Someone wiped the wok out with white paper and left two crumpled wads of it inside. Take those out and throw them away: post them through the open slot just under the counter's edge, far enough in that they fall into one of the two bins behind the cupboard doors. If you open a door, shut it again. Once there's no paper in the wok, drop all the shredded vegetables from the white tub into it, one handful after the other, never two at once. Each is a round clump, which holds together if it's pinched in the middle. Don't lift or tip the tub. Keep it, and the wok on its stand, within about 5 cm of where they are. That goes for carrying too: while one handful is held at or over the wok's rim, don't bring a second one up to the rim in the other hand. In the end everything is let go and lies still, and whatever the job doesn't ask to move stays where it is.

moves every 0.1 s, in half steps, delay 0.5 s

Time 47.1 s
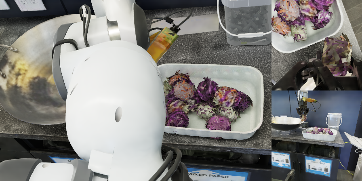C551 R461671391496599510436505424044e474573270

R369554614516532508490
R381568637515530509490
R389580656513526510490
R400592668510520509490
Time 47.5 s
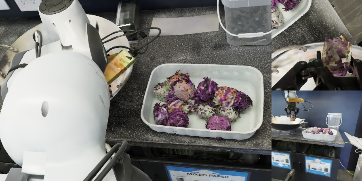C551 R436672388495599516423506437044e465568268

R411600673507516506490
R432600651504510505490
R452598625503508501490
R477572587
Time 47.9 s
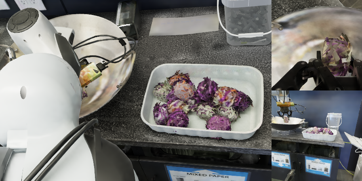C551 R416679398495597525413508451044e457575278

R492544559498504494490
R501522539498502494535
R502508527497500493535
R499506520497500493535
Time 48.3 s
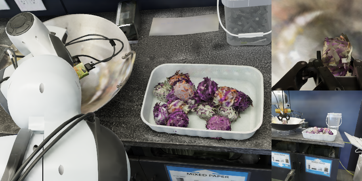C551 R403690417492595529410505458044e451591292

R498510516497498493526
R496510517500498496517
R502502521503500497508
R511494521
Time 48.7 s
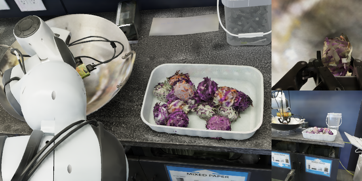C551 R401696424491595530409504460048e447601298

R514486518
R509484511
R503488503
R498496496
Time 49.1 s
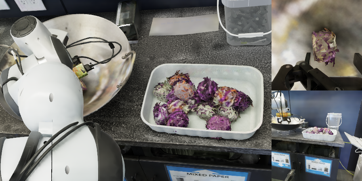C551 R400699423494596527409506459078e446604298

R497500493
R497500493
R497500493
R500500494
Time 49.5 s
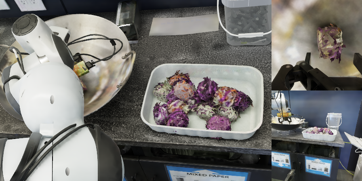C551 R401698426495596529409507460078e445605299

R500500494
R500500494
R500500494
R500498496
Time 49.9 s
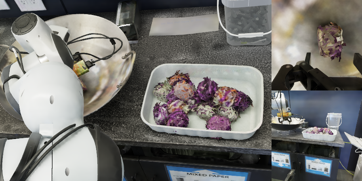C551 R401697427495595529409507460078e445605299

R501498497
R501496497
R501496497
R501496497
R502496499
R504498498
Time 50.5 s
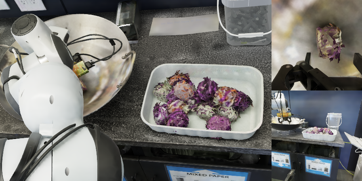C551 R401698426495596529409507459078e445605299

hold
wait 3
R496498502
R496498502
R500472500
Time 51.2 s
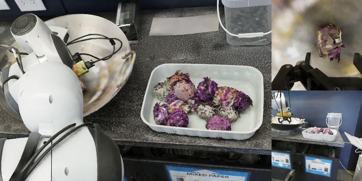C551 R401698426495596529409507459078e445605299

R506444500
R539408489497510503500
R570382476494522502500
R613382458488540503500
R637390444484554504500
R650412434483568505500
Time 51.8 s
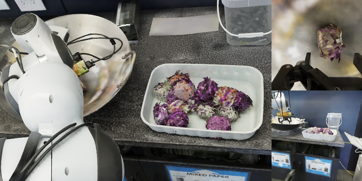C551 R401696426495595529409507459078e446603298

R657432429481576508500
R657452429481582508500
R658464431481586508500
R657474434481588508500
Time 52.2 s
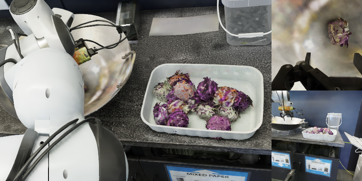C551 R412680426496595529405505471078e450595294

R654478437481588508500
R654486439481586508500
R655494441482586509500
R655508445484580509500
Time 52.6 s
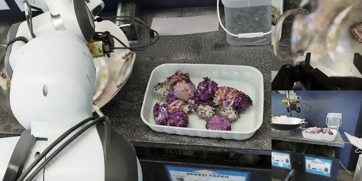C551 R437669418501597523400500508078e456584286

R655518450484574509500e527514502
R642540457488560507500e528522510
R631556466490548506500
R588568482493530505500
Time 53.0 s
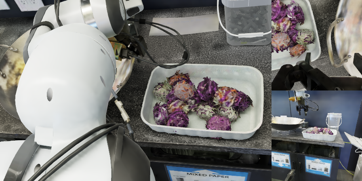C551 R463666409506599513414499550078e461579282

R550578495495516504500
R513562510497508503500
R493540520
R488520522
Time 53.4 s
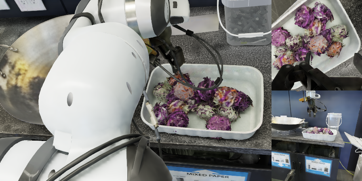C551 R489669399506600504437500578078e466579280

R488508524
R488504524
R490504523
R495506519
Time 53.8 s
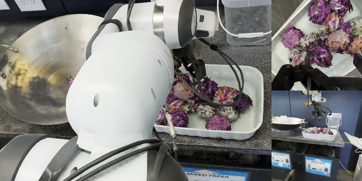C551 R500678395505600500444503583078e470582281

R500506515
R503506507
R505502502
R504500498
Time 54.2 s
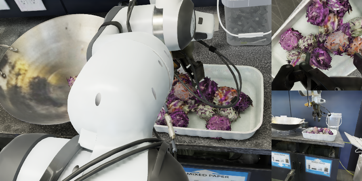C551 R498679396504600500445502583078e470583281

R503496497
R500496496
R498498496
R498498494
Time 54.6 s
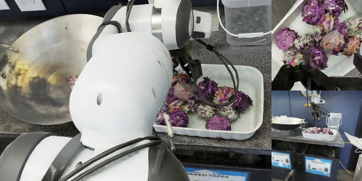C551 R498680398504600501445501584078e470584283

R498498494
R500498494
R500498494
R500498494
R500498494
R498498494
R498498494
R498498496
R498498496
R501498497
R501498497
R490522508
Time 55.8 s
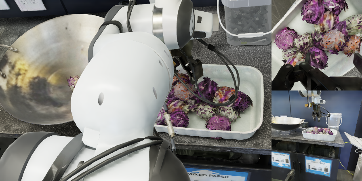C551 R498680398504600501445501584078e470585283

R479548517
R479580522
R482608525
R493612526
R504608526506504498500
R510590524507504497500
R512576523507504497500
R511550521507502495500
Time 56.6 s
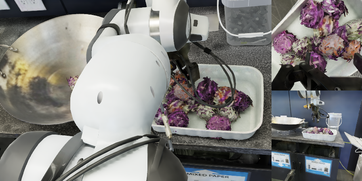C551 R495685398503600499444503583078e470586285

R508530520507502495500
R509518522507502495500
R509512522507502495500
R508512520507502495500
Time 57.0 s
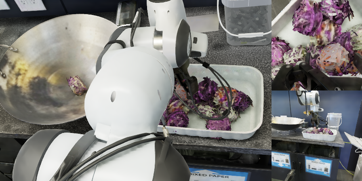C551 R494699398502600498444503583078e470592288

R508512520507502495500
R505512517505502496460
R503512512504502498460
R499508509502502499460
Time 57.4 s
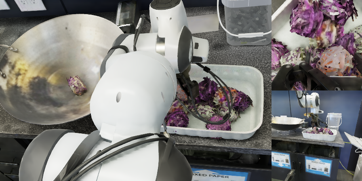C551 R494703398502600498444502583078e471594289

R499502507500500500460
R499500503500500500460
R498500501498500501460
R497500499499500503460
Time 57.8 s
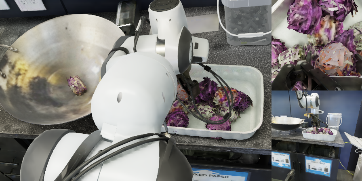C551 R495704400504600500445502583070e471595289

R497500499499500503460
R498500496
R498498496
R498498494
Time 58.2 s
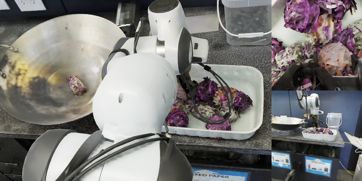C551 R496704401505600501445501584055e471596290

R498500494
R498500494
R498500494
R498500496
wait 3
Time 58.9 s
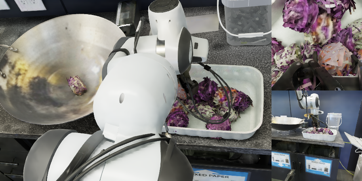C551 R495704402504600501445501584055e471596290

hold
R497476497
R494452496
R477408486
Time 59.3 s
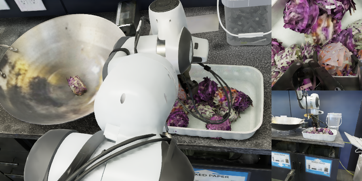C551 R495704401504600501445501584055e471596290

R461370473504498498490
R431348457506496500490
R407342436511496500490
R381358421513494501490
R368378414515496500490
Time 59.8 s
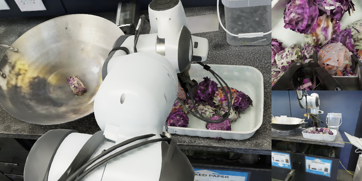C551 R495703401503600501445501584055e471595289

R356402423517496500490
R352422433522496500490
R346442455524496501490
R344456473526496500490
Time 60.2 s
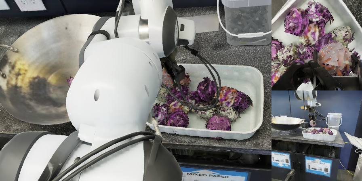C551 R484683401501600505443497582055e467584283

R343472497528496499490
R343484519529496501490
R351498543529496501490
R361510561529496501490
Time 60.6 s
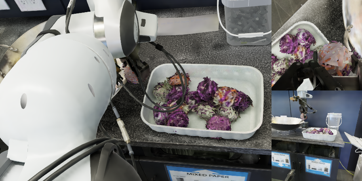C551 R461668395498599512439489579055e460570272

R369526586529494501490
R375540607528494504490
R384556627526494505490
R391568642525496503490e451606608
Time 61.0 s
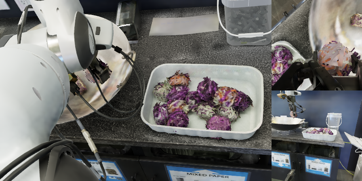C551 R434663396495597523436479574055e452565268

R403584650525496503490e444628611
R409596652524496501490
R427608638520498501490
R441614626517500500490
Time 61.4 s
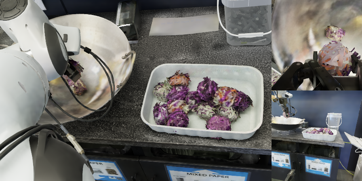C551 R413666405492594533433470568055e448570274

R462598598515500500490
R476578574514500498490
R488540555514500498490
R492508540514500497490
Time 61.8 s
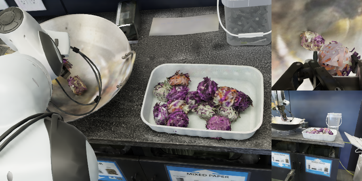C551 R398679422489591540432464564055e442586288

R492488529511500495523
R494482522511500495523
R494484517509500496523
R495488513509500494516
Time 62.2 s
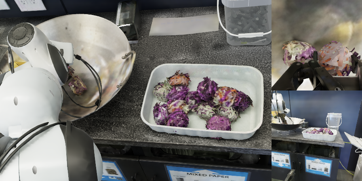C551 R393697432487590541433462563055e437603298

R496494510507500497507
R496498506
hold
hold
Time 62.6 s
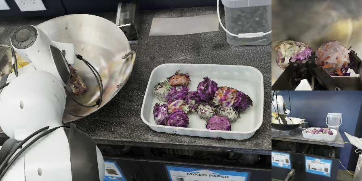C551 R392698435487589543433460563067e436607299

hold
hold
hold
hold
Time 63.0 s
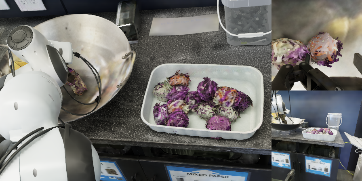C551 R392696436489588546432459561078e435607299

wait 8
R507474495
R514446492
R548410480497494499500
R579382466496490495500
R615378444492478490500
R639386424486468486500
R652406408480458482500
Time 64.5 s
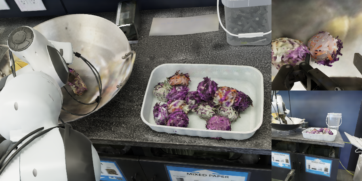C551 R392696437489588547432459561078e436607299

R654422401479452480500
R651438399478446479500
R647448401478442479500
R646456404478438479500
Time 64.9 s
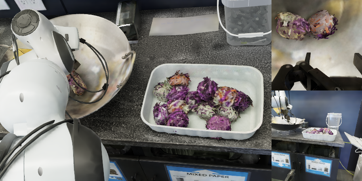C551 R403681437488587548430458557078e443598296

R648458407479436480500
R649464411479434480500
R648466414479434480500
R648470418479434480500e533482469
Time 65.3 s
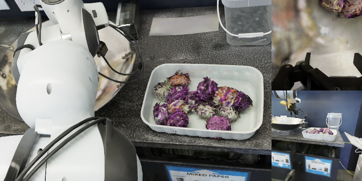C551 R429669428488591540415470543078e457586288

R646472423480434482500e530490477
R646476430481436484500
R650480432481438484500
R655490435483440485500
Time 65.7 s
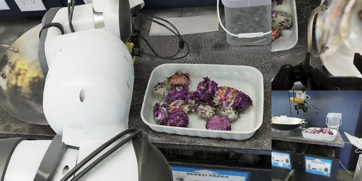C551 R455665417490596528403484518078e467581281

R658500438483444485500
R658518442486448486500
R656532447487452488500
R640560456488462492500
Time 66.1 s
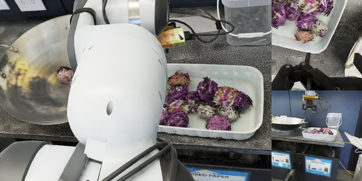C551 R480663406494599516401496489078e473579277

R626578464491472495500
R583582481494482500500
R549578499498488501500
R522548512501490502500
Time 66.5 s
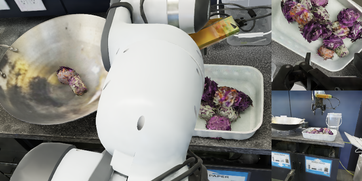C551 R506664396500600508407503464078e479581275

R507520517502492499500
R505498517502494499500
R504488516502494499500
R504486516502494499500
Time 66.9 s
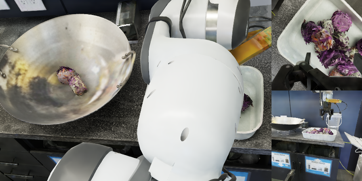C551 R524676388502600503411504454078e485585274

R503488514502494499500
R502492510
R500498506
hold
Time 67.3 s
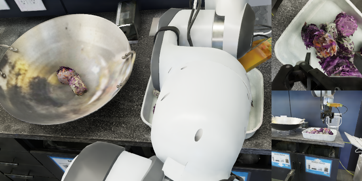C551 R525682388502600503412503453078e487588275

R500504500
R499504498
R498500496
R498498494
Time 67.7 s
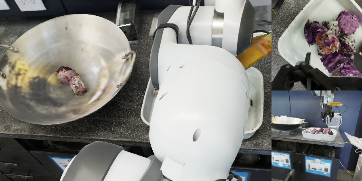C551 R526680390503600504413505451078e487588276

R498498494
R497498497
R497498497
R497498499
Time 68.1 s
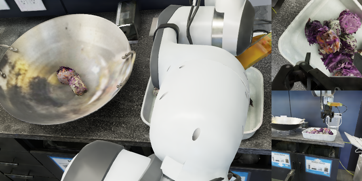C551 R526681391503600504413505450078e487589276

hold
hold
hold
R498526496
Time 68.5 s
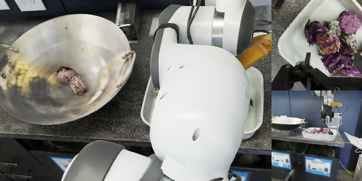C551 R526681390503600504413504450078e487589276

R500554494
R500584496
R500606500
R502606506
R504596509
R506578510505500496500
R506566510504500494500
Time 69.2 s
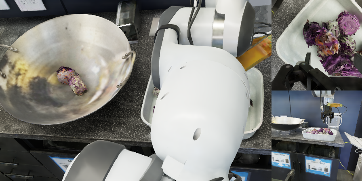C551 R526683390502600503413503451078e487590277

R506542510504500494500
R507524512506500493500
R508510514506500493500
R509504511506500493500
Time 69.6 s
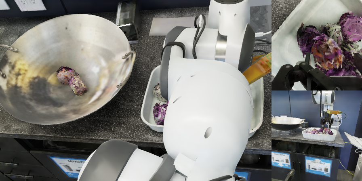C551 R525698389500600502413500451078e489595279

R509504511506502493500
R509504511504502494500
R505506507505502496460
R502506504503502497460
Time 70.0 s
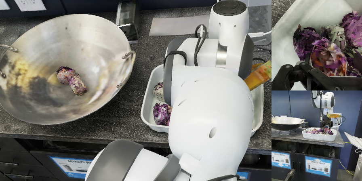C551 R525704389499600501413500450078e490598280

R498506501502502499460
R497504497500502500460
R496504495498500501460
R496504495498500501460
